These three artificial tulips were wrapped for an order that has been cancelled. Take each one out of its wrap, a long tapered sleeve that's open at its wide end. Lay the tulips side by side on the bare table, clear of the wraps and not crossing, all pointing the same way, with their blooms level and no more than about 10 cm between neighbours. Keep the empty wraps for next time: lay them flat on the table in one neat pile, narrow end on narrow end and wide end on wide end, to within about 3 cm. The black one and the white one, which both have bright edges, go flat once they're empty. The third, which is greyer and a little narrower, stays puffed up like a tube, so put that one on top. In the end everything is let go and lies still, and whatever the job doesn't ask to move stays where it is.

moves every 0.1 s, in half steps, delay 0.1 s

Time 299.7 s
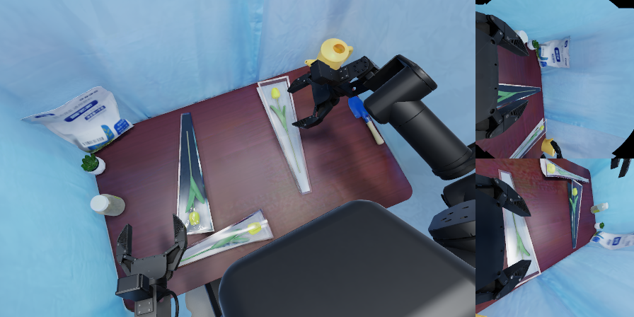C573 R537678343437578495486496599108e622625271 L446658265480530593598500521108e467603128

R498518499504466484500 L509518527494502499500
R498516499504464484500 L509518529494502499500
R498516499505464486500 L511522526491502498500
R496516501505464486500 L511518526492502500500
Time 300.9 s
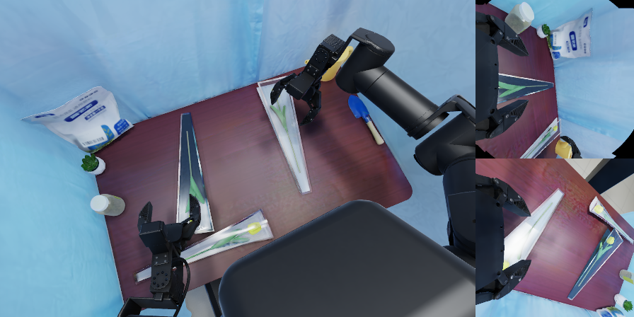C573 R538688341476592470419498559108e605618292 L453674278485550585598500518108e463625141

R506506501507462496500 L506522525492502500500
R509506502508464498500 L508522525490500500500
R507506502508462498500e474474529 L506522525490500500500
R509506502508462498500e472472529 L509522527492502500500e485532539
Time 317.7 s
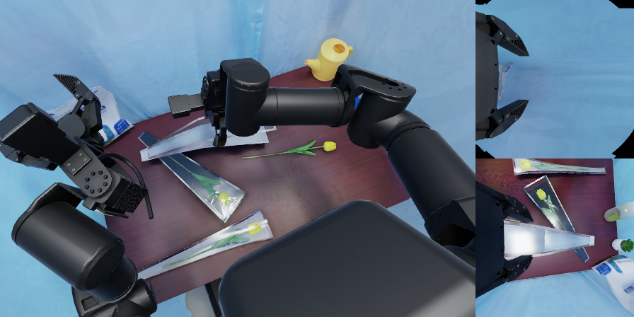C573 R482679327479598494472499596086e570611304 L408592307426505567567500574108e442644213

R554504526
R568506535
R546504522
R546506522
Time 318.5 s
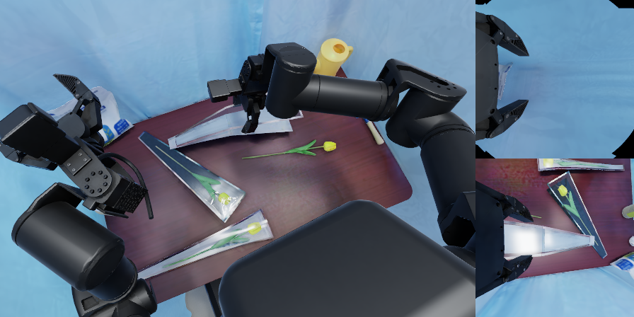C573 R503681338479598494472499596086e589610304 L408592307426505567567500574108e442644213

R546524522
R549524523
R539538517499502496490
R536552514
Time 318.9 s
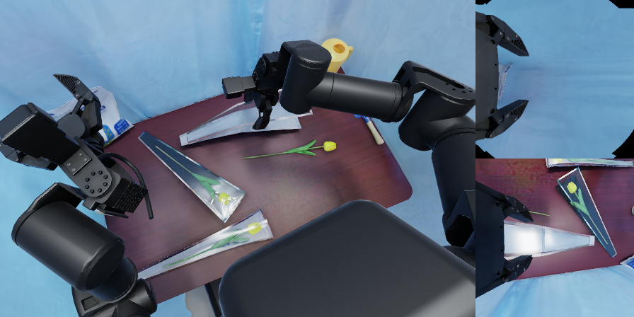C573 R510685341479597494471499596086e594611302 L408592307426505567567500574108e442644213

R533568510501500496490
R524568504
R509546496
R507538494499500496490
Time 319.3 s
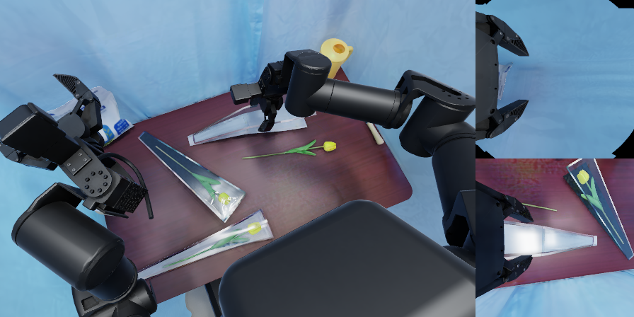C573 R516697343480598495472500596086e595614300 L408592307426505567567500574108e442644213

R504538499
R503538497
R503528497
R499524496
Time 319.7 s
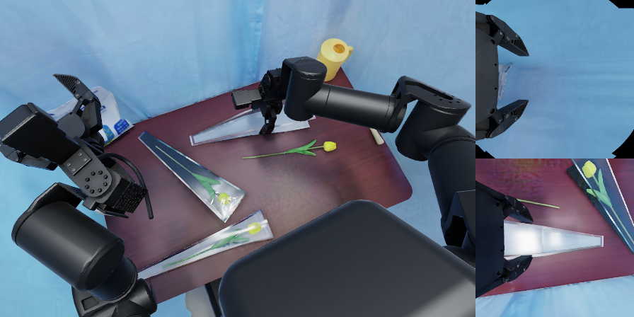C573 R517703344482598495472500596086e594616299 L408592307426505567567500574108e442644213

R497522497500498498490
R499518496
R499514496
R500514498
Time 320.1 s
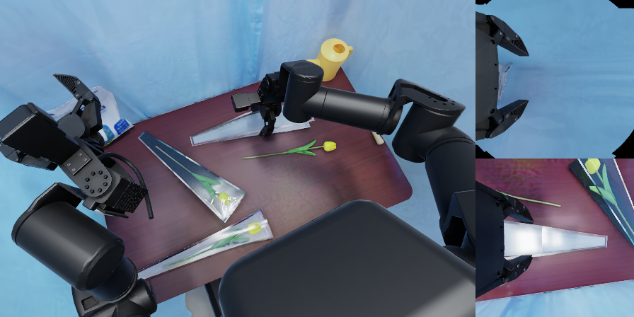C573 R517706344482598495472500596086e593617298 L408592307426505567567500574108e442644213

R497516497501500498490
R497516497
R497512495
R500506498
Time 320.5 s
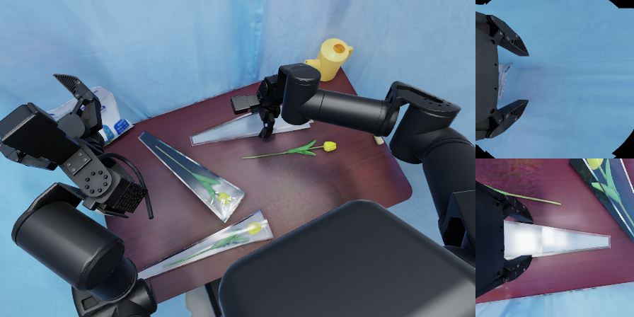C573 R517709343483598496472500596086e592618298 L408592307426505567567500574108e442644213

hold
hold
hold
hold
hold
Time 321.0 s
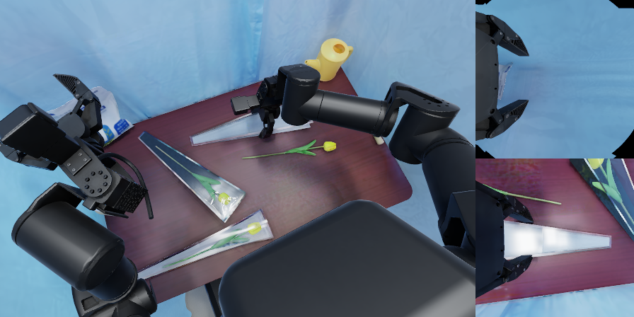C573 R517709343483599496472500596086e592618298 L408592307426505567567500574108e442644213

hold
R500500500500500500524
R500500500500500500524
R500500500500500500519
R500500500500500500508
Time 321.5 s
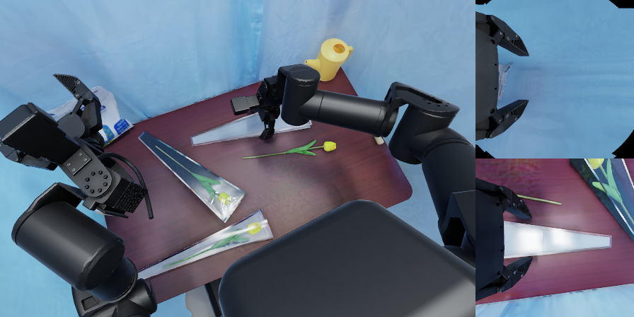C573 R517709343483599496472500596107e592618298 L408592307426505567567500574108e442644213

hold
hold
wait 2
R493464498498506507500
R486428495497512513500
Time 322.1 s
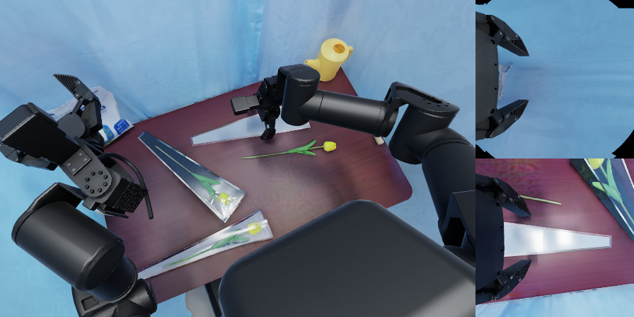C573 R516707342482598495473500596108e593618298 L408592307426505567567500574108e442644213

R475424490498518519500
R466442478500522518500
R455462460500524518500
R447472453501526520500
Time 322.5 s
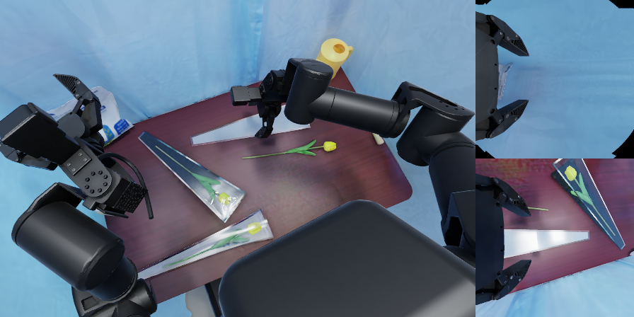C573 R510694339470595500488497599108e596620295 L408592307426505567567500574108e442644213

R462486464499514515500
R464496462499514513500
R455496460503522514500
R450500448499518515500
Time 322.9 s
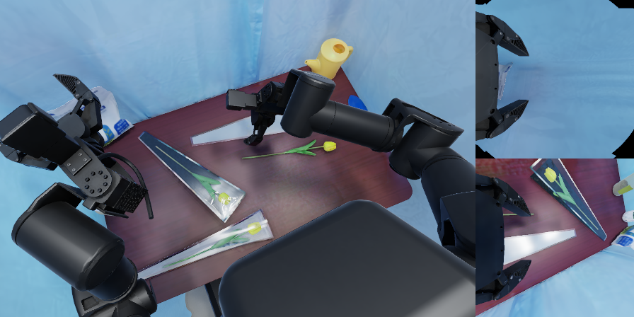C573 R501692332461592507503494600108e594628289 L408592307426505567567500574108e442644213

R453500450499518515500
R452500454502524516500
R451500450499520515500
R455502449499520515500
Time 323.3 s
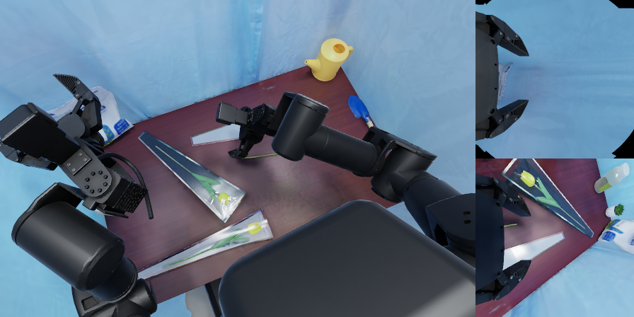C573 R491692323453587514517494598108e588638277 L408592307426505567567500574108e442644213

R449498453502522516500
R454502447499518515500
R455502449499520515500
R453502450502524516500
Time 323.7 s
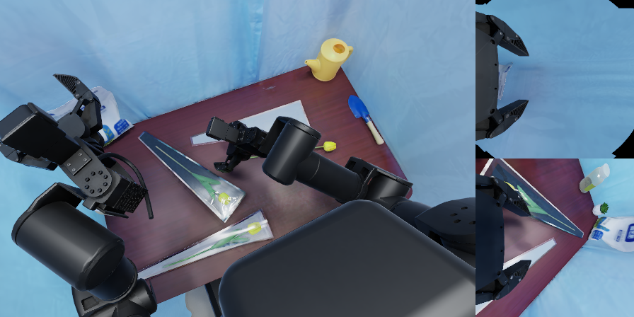C573 R482691316447581525532492594108e580647262 L408592307426505567567500574108e442644213

R454504447499518515500
R455504449499518515500
R457500457501522514500
R457504449497518513500
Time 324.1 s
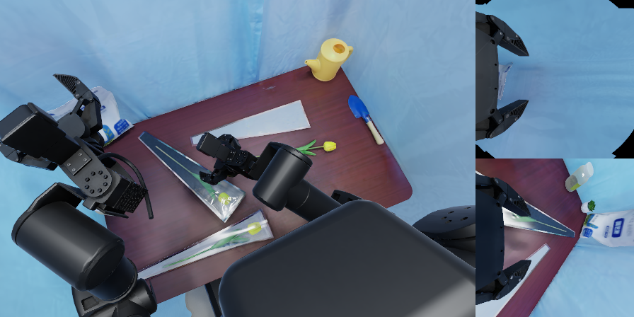C573 R472691308443575535547494588108e573650245 L408592307426505567567500574108e442644213

R477508466498510507500e494500467
R482506476499508506500
R483502481501510506500
R479504474499508506500
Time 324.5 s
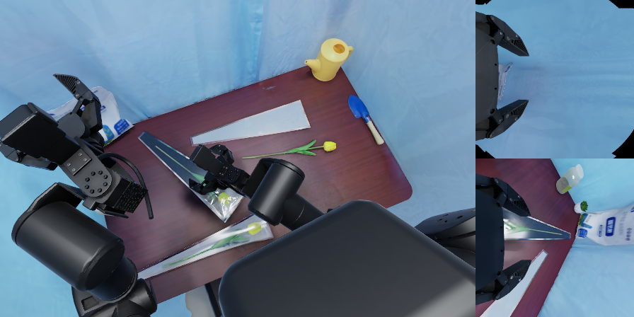C573 R467691302442571539554497584108e571651237 L408592307426505567567500574108e442644213

R483502481499506504500
R488504484499506504500
R489500488
R490502486500504502500
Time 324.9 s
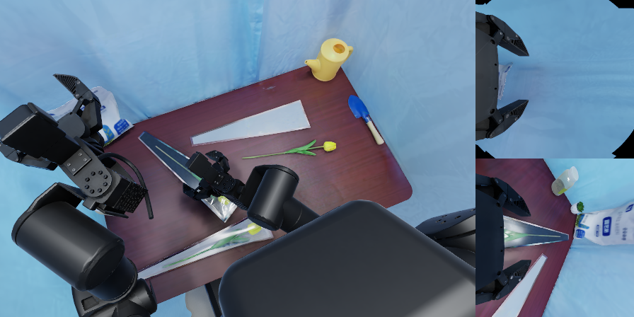C573 R464691299442570542557499582108e571651236 L408592307426505567567500574108e442644213

R491502488500504502500
R491502488499504502500e506500509
R491502490499504502500e509500512
hold
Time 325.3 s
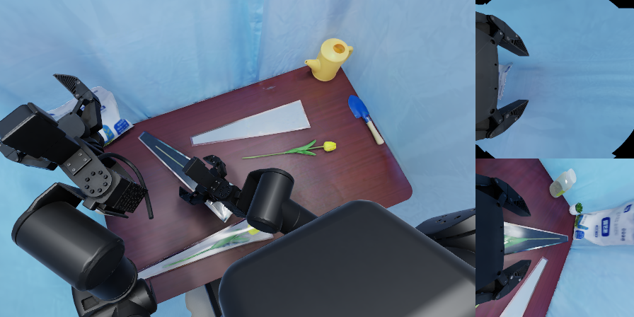C573 R462691297442569544560500580108e571651236 L408592307426505567567500574108e442644213

hold
hold
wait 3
R489524507
R481544513497502497500
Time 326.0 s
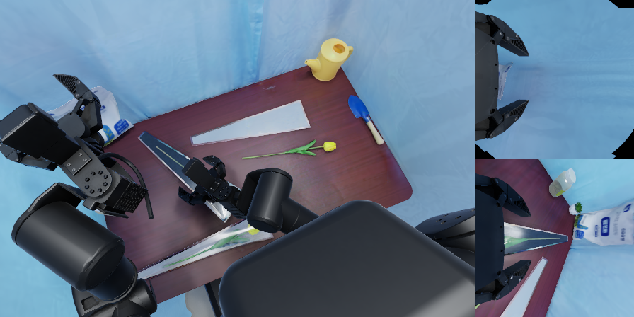C573 R461693298442568544560500580108e571651238 L408592307426505567567500574108e442644213

R484542510
R483528508e494498532
R487528507e500498535
R494530510501500496500
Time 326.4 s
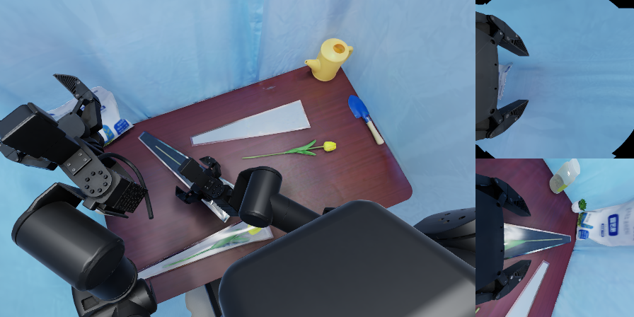C573 R458701300443570544561500579108e569651241 L408592307426505567567500574108e442644213

R493520506
R492514502e503498528
R495512503e508498533
R500514508
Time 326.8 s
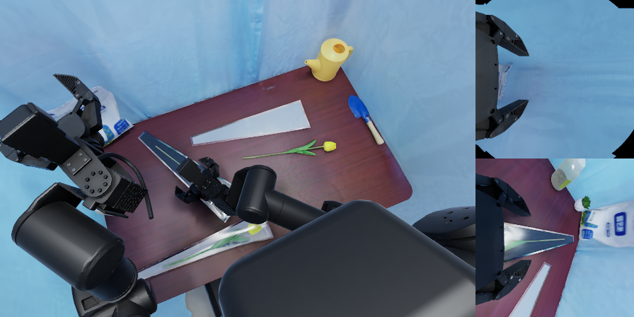C573 R457704300444571544561500579108e569650245 L408592307426505567567500574108e442644213

R499512502
R498514500
R498514500e507496529
R500510500e509494537
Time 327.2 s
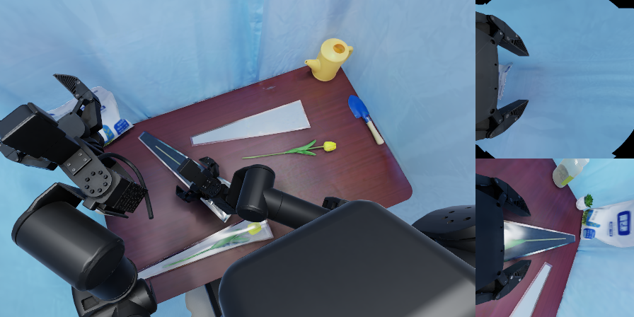C573 R457707300444571543562501579108e570650248 L408592307426505567567500574108e442644213

R501502506502500500465
R499498502500500500465
R500500500500500500470
R500500500500500500486
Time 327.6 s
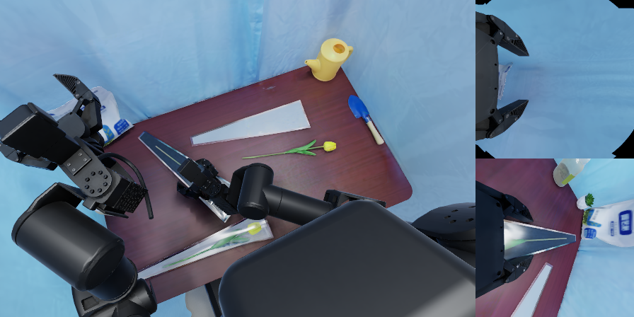C573 R457707301444571544562500579083e572650252 L408592307426505567567500574108e442644213

R500500500500500500491
R500500500500500500491
R500500500500500500491
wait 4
R503492497500486500490
R509484494500470500490
R516478500502466500490
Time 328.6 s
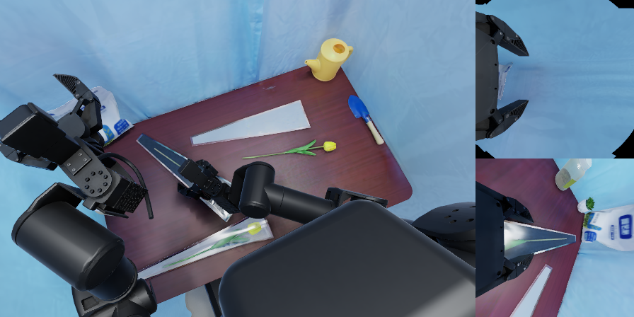C573 R457706299440571537553501585083e575648256 L408592307426505567567500574108e442644213

R518476500502466500490
R521478493502464500490e548472571
R526480489502464500490e549468566
R531482484504466499490
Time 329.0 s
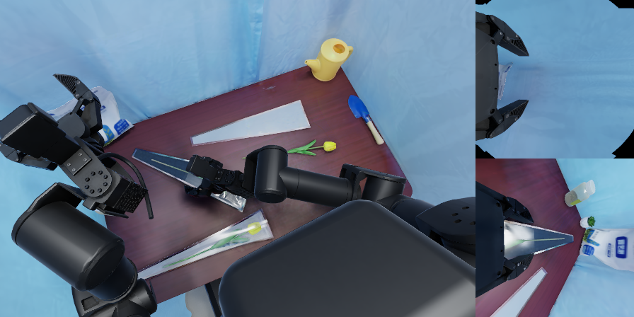C573 R462703297433571520530501595083e584644268 L408592307426505567567500574108e442644213

R534482479502466500490
R535486475502468500490
R535488481504474499490
R528492479502478500490
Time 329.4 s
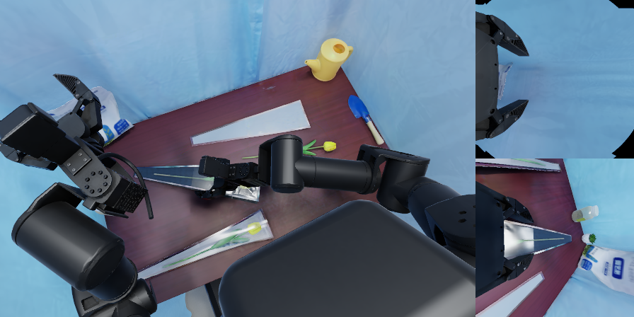C573 R468700292430571506508500600083e593638276 L408592307426505567567500574108e442644213

R516496490500488500490
R513496493500490500490
R514496488500488502490
R515496492502488501490
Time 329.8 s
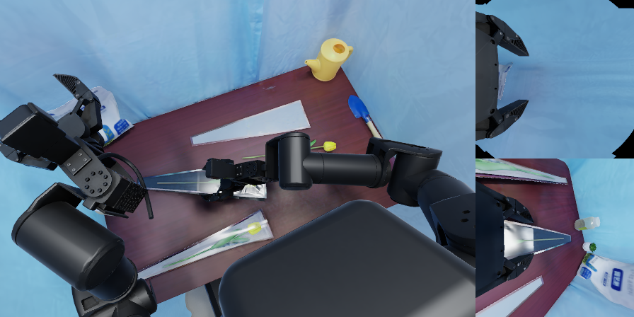C573 R471699289429570499499500600083e597635279 L408592307426505567567500574108e442644213

R515498492500492500490
R510496491500492500490
R510496491500492500490
R510496491500492500490
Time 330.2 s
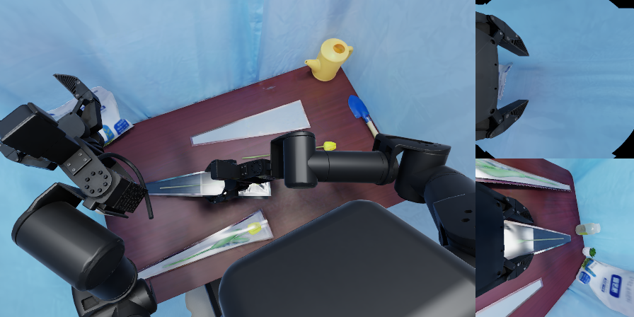C573 R474699287429571495493500600083e600633280 L408592307426505567567500574108e442644213

R509498494500494500490
R505498497
hold
hold
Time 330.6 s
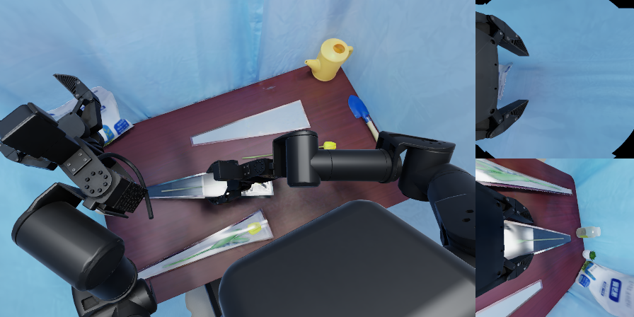C573 R475698286429571493490500600083e601633280 L408592307426505567567500574108e442644213

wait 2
Re499516478
Re497534453
R497500497e493542438
Re490542433
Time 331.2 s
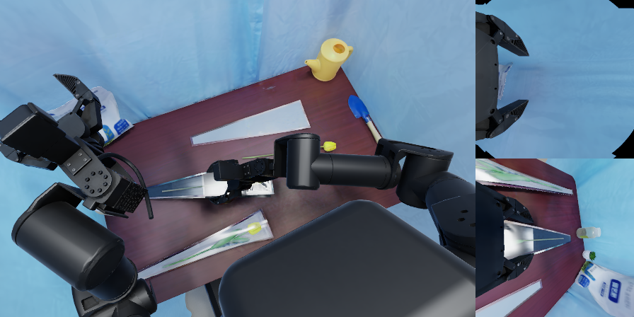C573 R474698286429571493489499599083e600636275 L408592307426505567567500574108e442644213

Re486542427
R504502501e484544419
R507504502e479542413
R509504504e476540409
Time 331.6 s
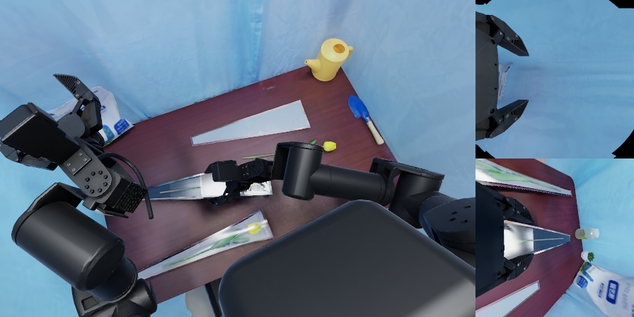C573 R473698286429570493489499599083e598642264 L408592307426505567567500574108e442644213

R511506503e471536408
R512506505e467532407
R512506505e462530402
R513508503e455526400
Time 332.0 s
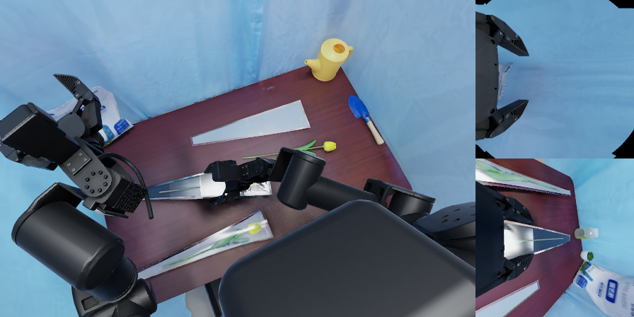C573 R473697286429570493489499599083e594647253 L408592307426505567567500574108e442644213

R513508501
R512510499
R513508503
R509504502
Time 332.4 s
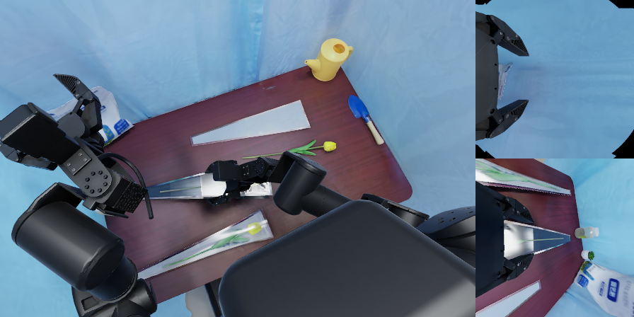C573 R474698286429570493490500600083e591649246 L408592307426505567567500574108e442644213

R505502503
R503502505
hold
hold
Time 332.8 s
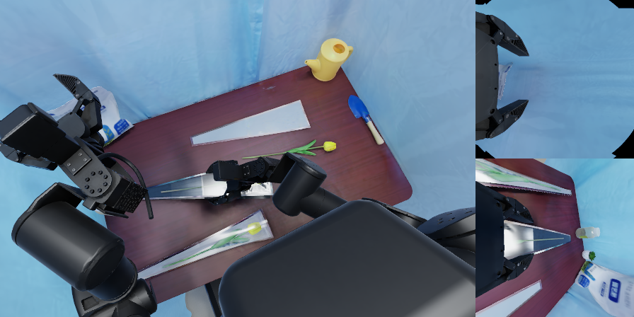C573 R474698286429570493490500600083e590649244 L408592307426505567567500574108e442644213

hold
R531496501
R560492502502498500490
R575494504
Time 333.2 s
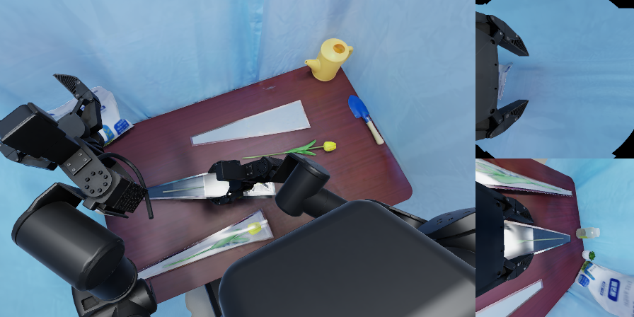C573 R480697286429570493490500599083e595648242 L408592307426505567567500574108e442644213

R573494505
R575492504500498500490
R578492506
R579494510
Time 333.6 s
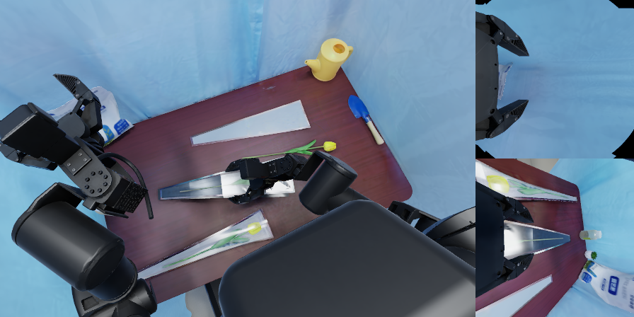C573 R494695287429570492488499599083e607644240 L408592307426505567567500574108e442644213

R576492508498500500490
R577492510
R551496508
R549494508500500502490
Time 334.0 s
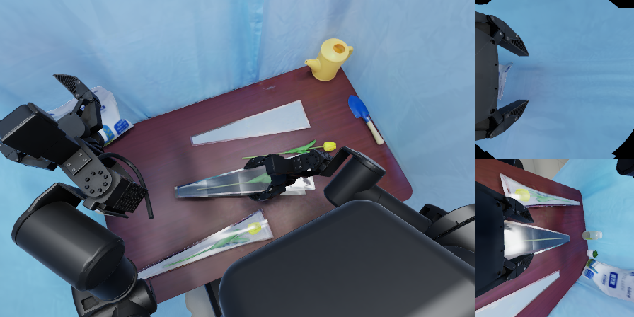C573 R507694289429570492489500599083e617638236 L408592307426505567567500574108e442644213

R560486508
R578490516500502502490
R574480515499500506490
R573476513498500509490
